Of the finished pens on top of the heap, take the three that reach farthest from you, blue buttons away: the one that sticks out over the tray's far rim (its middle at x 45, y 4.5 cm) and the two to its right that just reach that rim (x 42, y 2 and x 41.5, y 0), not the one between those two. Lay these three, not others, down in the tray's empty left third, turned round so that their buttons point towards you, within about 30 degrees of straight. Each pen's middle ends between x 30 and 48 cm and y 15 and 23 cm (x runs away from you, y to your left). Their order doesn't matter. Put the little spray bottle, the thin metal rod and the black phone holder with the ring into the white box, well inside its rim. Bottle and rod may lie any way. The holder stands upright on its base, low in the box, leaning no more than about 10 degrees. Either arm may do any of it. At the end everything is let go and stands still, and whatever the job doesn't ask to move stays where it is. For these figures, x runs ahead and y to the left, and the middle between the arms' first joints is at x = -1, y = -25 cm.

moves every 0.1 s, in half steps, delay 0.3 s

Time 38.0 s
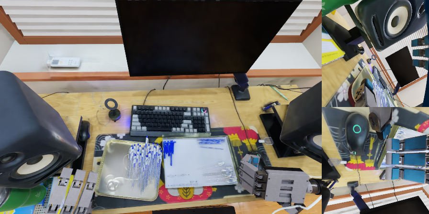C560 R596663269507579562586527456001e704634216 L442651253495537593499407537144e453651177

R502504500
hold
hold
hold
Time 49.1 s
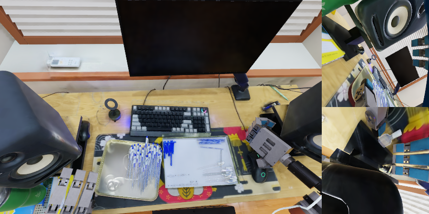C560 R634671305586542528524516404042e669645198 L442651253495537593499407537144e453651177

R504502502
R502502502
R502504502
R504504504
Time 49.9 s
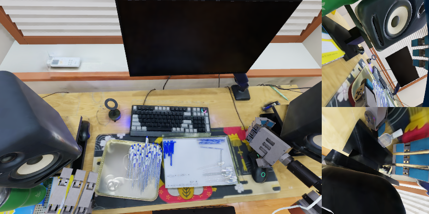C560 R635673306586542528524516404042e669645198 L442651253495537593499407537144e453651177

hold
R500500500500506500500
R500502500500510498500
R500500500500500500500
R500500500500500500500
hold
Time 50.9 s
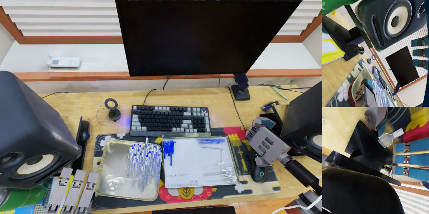C560 R635673306587542525520516403042e666645198 L442651253495537593499407537144e453651177

hold
hold
R500502500496502498492
R500504502490504498492
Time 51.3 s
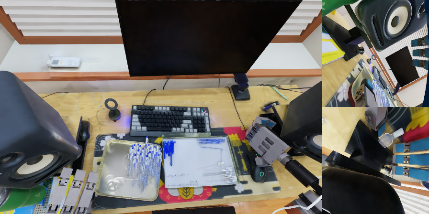C560 R636673306587542525520516403042e666645198 L442651253495537593499407537144e453651177

R500502502492502500491
R500500502498500500495
R500502502498502498493
R500502502496502498500
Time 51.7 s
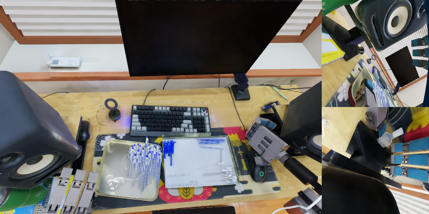C560 R636674306588542522518512402033e665644200 L442651253495537593499407537144e453651177

R500500502496500500494
R500500500498500500495
hold
hold
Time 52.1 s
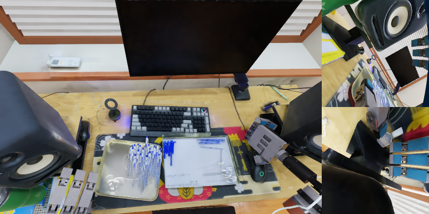C560 R636674306589541520518510402023e664644202 L442651253495537593499407537144e453651177

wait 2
R500502500500502502500
R500504500500502504500
R502502500500500504493
R502502500500500504493
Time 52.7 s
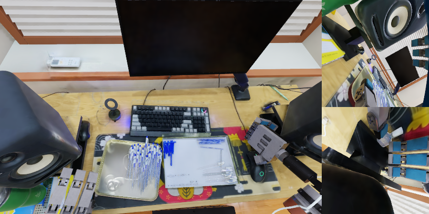C560 R636674306589541520518509402017e664644202 L442651253495537593499407537144e453651177

hold
hold
hold
hold
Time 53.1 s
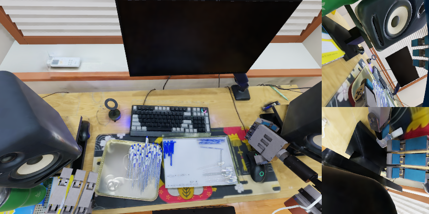C560 R636674306588544519517509402008e665644202 L442651253495537593499407537144e453651177

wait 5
R500498500500500500518
R500496500502498502518
R500496500502498502509
R502498500504498504518
R500496500506496506517
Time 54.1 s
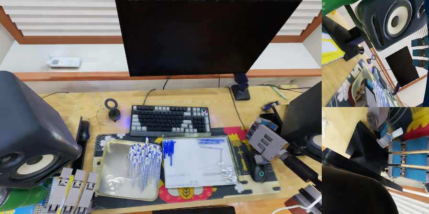C560 R636674307587544520517510402020e665644202 L442651253495537593499407537144e453651177

R502500500504494508509
R502502500504492508500
R504502500504496504500
R502506500
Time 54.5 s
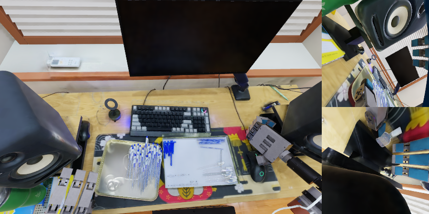C560 R636673307585547524519514403040e667645200 L442651253495537593499407537144e453651177

R500500500
R500500500
R498502500
R498500498
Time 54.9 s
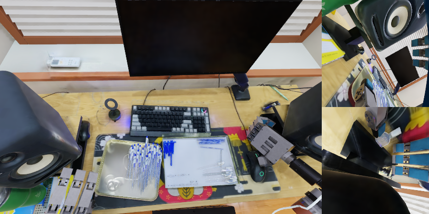C560 R636674307583549527522516404041e670646198 L442651253495537593499407537144e453651177

hold
hold
hold
R500502500500500500491
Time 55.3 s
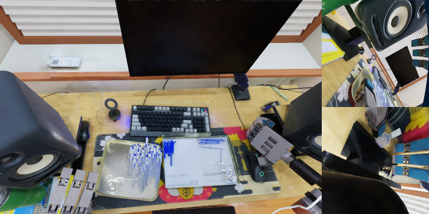C560 R636674307583549527521516404041e670646198 L442651253495537593499407537144e453651177

R500504500500500500491
hold
R500502500500500500495
R500504500500500500495
R500504500500500500492
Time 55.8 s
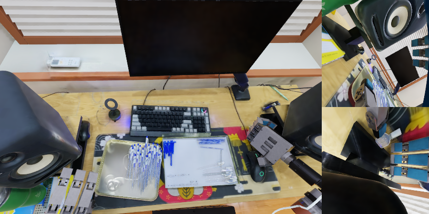C560 R636674306583549527521516404031e670646198 L442651253495537593499407537144e453651177

R500504500
R500502500500500500494
R500500500500500500494e490500494
Re490500494
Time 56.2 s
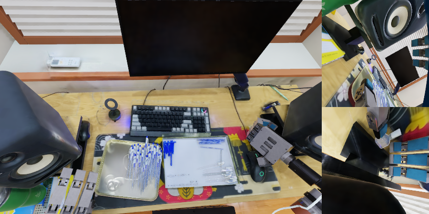C560 R636675307583549527521516404021e670646198 L442651253495537593499407537144e453651177

hold
hold
hold
hold
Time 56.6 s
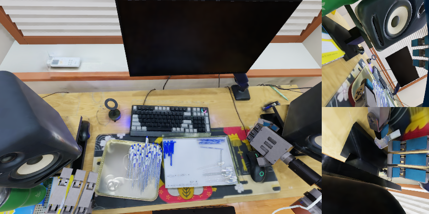C560 R636675306583549526521516404013e669646197 L442651253495537593499407537144e453651177

hold
hold
hold
R500498500500500498508
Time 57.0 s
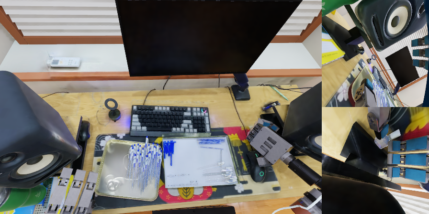C560 R636675307583549527521516404013e669646197 L442651253495537593499407537144e453651177

R500498500500500496508
R498496500
R498494500500498498500
R500494500500498496500
R500494500500500494500
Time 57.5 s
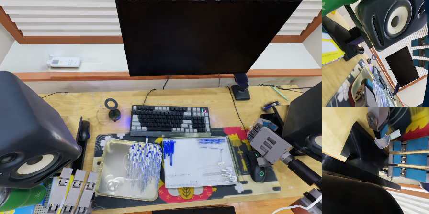C560 R636675306584548527522516404018e668646197 L442651253495537593499407537144e453651177

R498494500
R498496500
R500496500500498496500
R500494500
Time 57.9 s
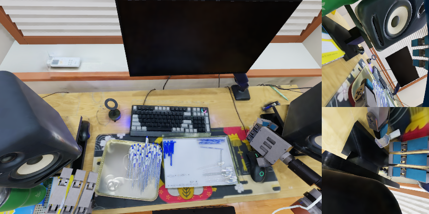C560 R635674306584546527523515404019e668645198 L442651253495537593499407537144e453651177

R500494502500498496500
R500494502e514498511
R502494500500498496500e514498511
R502494502
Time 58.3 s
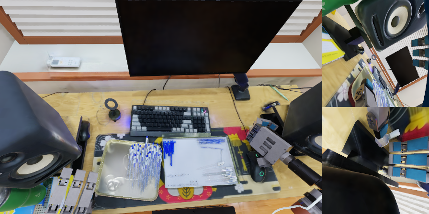C560 R635673306585545528524515404019e668645198 L442651253495537593499407537144e453651177

R500496502500498498500
R500494500500498496500
R502494500
R500494502502498496500
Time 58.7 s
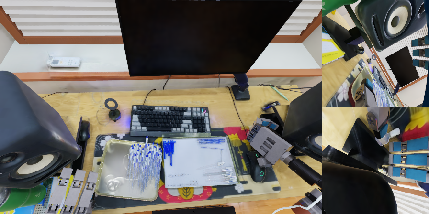C560 R635672307585543529526514404019e670645200 L442651253495537593499407537144e453651177

R500494502
R500496500500498498500
R500496502e513498513
R502496504e511498513
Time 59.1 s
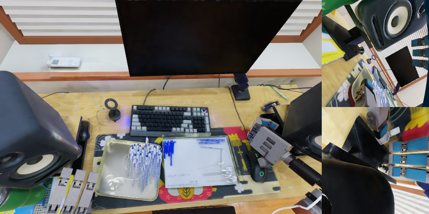C560 R635671307586541531527514405019e671645201 L442651253495537593499407537144e453651177

R502496506500498496500
R500498506
R502498506
R502498504500498500500
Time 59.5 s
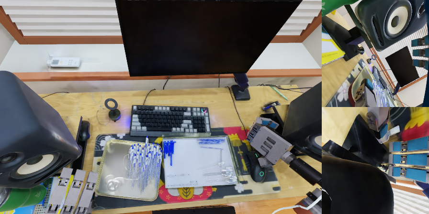C560 R635670307586541532528514405019e672645202 L442651253495537593499407537144e453651177

R500498504
R502496504
R500496504
R500498506500498498500
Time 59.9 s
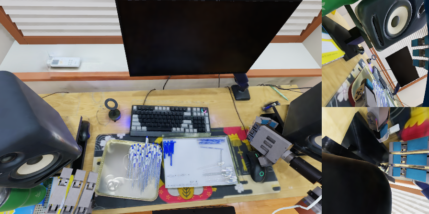C560 R635670308585541532529514405019e673644204 L442651253495537593499407537144e453651177

R500498506
R502498504
R502498504
R502498504500498498500
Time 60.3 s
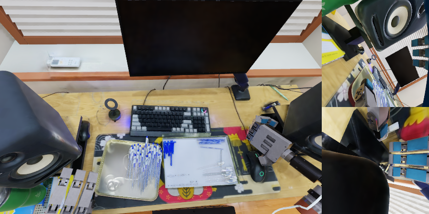C560 R635670309585541533530514406019e674644205 L442651253495537593499407537144e453651177

hold
R500500502
R500500504
R502500504
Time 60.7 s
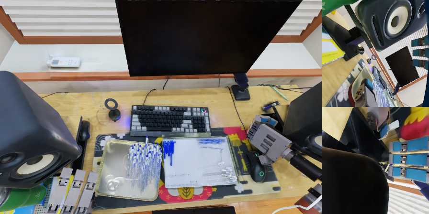C560 R635670310585541534531513406019e674644206 L442651253495537593499407537144e453651177

R502502504
R502504504
hold
R500502502
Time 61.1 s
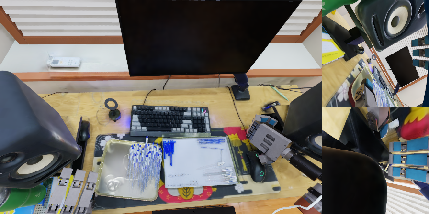C560 R635670311585540534531513406019e674644206 L442651253495537593499407537144e453651177

R500504502
R500504500
hold
R500504500
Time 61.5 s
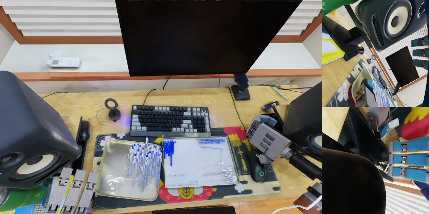C560 R635671311585540534531513406019e674644206 L442651253495537593499407537144e453651177

R500504500
R500504500
R502504500
R500500500
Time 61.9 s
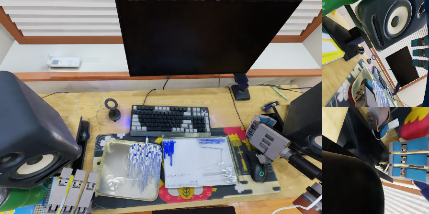C560 R635671311585540534531514406019e674644206 L442651253495537593499407537144e453651177

R500500500
R500498500
hold
hold
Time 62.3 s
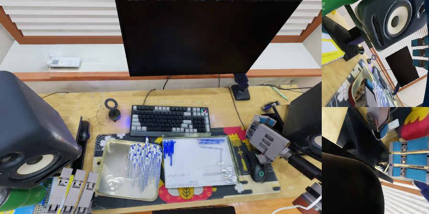C560 R635672311585540534531514406019e674644206 L442651253495537593499407537144e453651177

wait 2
R496500500
R492500500
R490500500
R492500502
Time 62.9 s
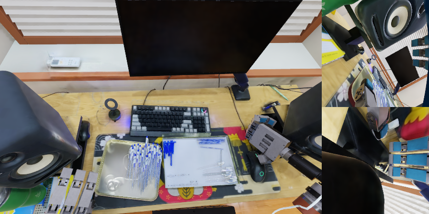C560 R635671311585540534531513406019e674644206 L442651253495537593499407537144e453651177

R494502502
R494502500
R494502500
R494504500
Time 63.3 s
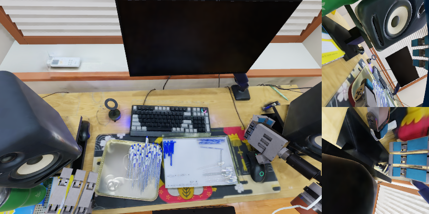C560 R634672311585540534531513406019e673644206 L442651253495537593499407537144e453651177

R494504500
R494504500
R496502500
R496500500
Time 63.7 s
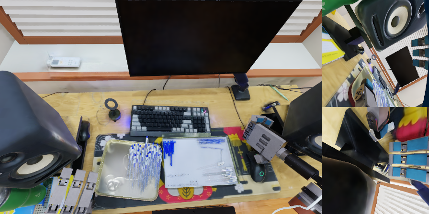C560 R633672311585540534531513406019e672643206 L442651253495537593499407537144e453651177

R496500500
R496500500
R496498500
R494498500
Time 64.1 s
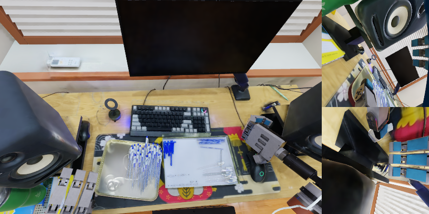C560 R632672311585540534531513406019e671643206 L442651253495537593499407537144e453651177

R494500500
R496502500
R496500500
hold
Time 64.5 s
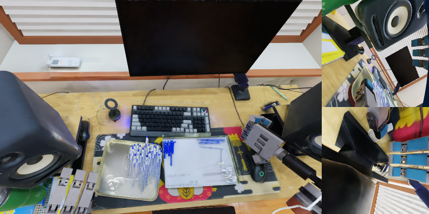C560 R631672311585540534531513406019e670643206 L442651253495537593499407537144e453651177

hold
hold
hold
hold
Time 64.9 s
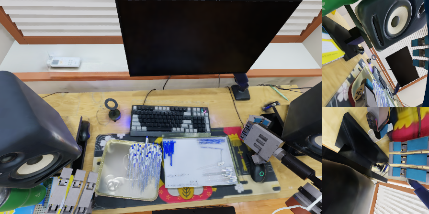C560 R630672311585540534531513406019e670643206 L442651253495537593499407537144e453651177

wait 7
R496500502500492508500
R494498504501484518500
R494498502499486512500
R492502500498488506500
R488500499498490504500
R490500500498492504500
R494498502
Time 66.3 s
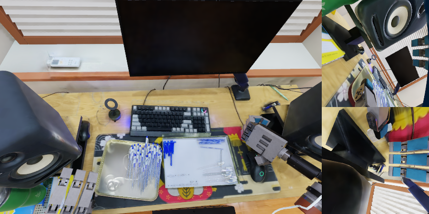C560 R628672311577547542539516410019e676643207 L442651253495537593499407537144e453651177

R496498500498496502500
R494500500498494504500
R494500500498494504500
R494500500498496504500
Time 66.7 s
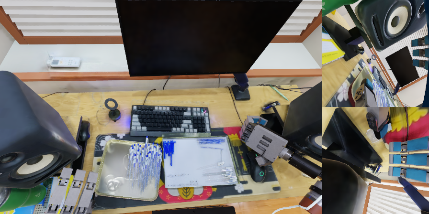C560 R626672312574550545543516411019e679643209 L442651253495537593499407537144e453651177

R494498500498496504500
R494498500
R498500500500498500500
R496502500498496502500
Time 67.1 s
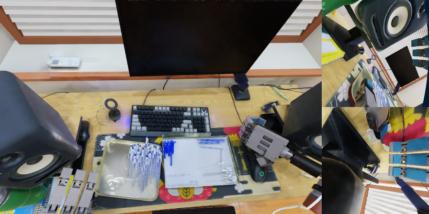C560 R624672311570553547547516413019e682642211 L442651253495537593499407537144e453651177

R496502500
R498500500500498500500
R496500500498496500500
R496500500
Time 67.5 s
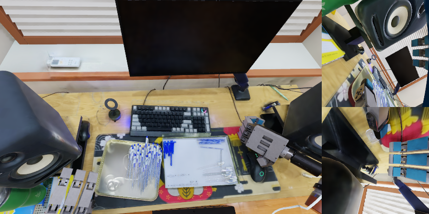C560 R623672311569554548548515414019e684641213 L442651253495537593499407537144e453651177

R496498500500498500500
R496500498498496500500
R496500498
R496500500500498500500
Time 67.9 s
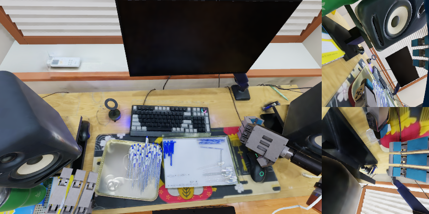C560 R623672311568555549550515415019e685640214 L442651253495537593499407537144e453651177

R496500500498496500500
R498500500
hold
R500502500
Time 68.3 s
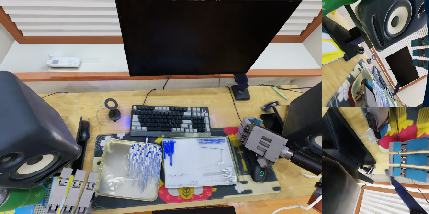C560 R621672311566555550552514416019e686640215 L442651253495537593499407537144e453651177

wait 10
R500494500500500500505
R500488498500500500505
R512486493502502498512
R525488489504506496511
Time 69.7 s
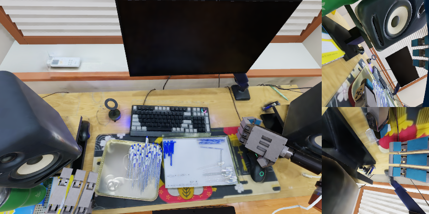C560 R621672311566556550553513416020e686639216 L442651253495537593499407537144e453651177

R533496485504508496512
R537500484504508496508
R529508487504506498507
R520516491502504500505
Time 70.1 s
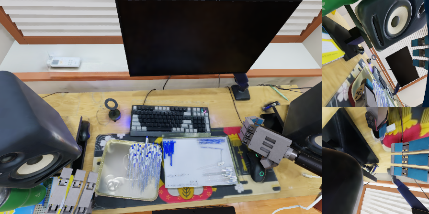C560 R625670309569553550551514415034e687640213 L442651253495537593499407537144e453651177

R512516497
R506512500498500502500
R502506500
hold
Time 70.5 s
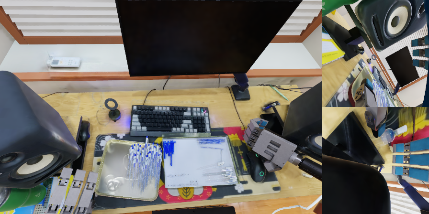C560 R630672307571552548548515413042e689642208 L442651253495537593499407537144e453651177

hold
hold
R500500500
R500504500
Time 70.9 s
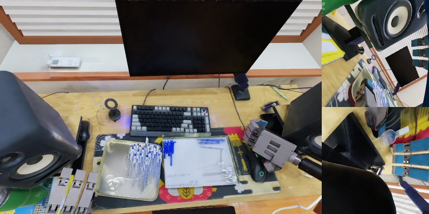C560 R631673307570553548548515413042e689642208 L442651253495537593499407537144e453651177

R500506500
R500504500
R500504500
hold
R500504500
R500504500
